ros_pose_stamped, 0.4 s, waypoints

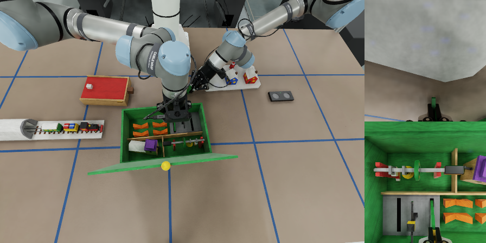R 508 19 120, 0 0 -100, 7 -100 0, 7. L 315 114 19, 28 -58 -77, 90 44 0, 6. Camera 804 7 707, -41 7 -91, 6 100 5
right_pose: {position: {x: 0.5076, y: 0.0193, z: 0.1204}, orientation: {x: 0.999, y: 0.033, z: -0.001, w: 0.002}}
right_gripper: {position: 0.0067}
left_pose: {position: {x: 0.3153, y: 0.1144, z: 0.0191}, orientation: {x: 0.498, y: 0.797, z: -0.180, w: 0.289}}
left_gripper: {position: 0.0063}

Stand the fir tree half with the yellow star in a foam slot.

right_pose: {position: {x: 0.5076, y: 0.0183, z: 0.1143}, orientation: {x: 0.999, y: 0.033, z: -0.001, w: 0.002}}
right_gripper: {position: 0.0002}
left_pose: {position: {x: 0.3154, y: 0.1145, z: 0.0190}, orientation: {x: 0.499, y: 0.797, z: -0.180, w: 0.288}}
left_gripper: {position: 0.0000}
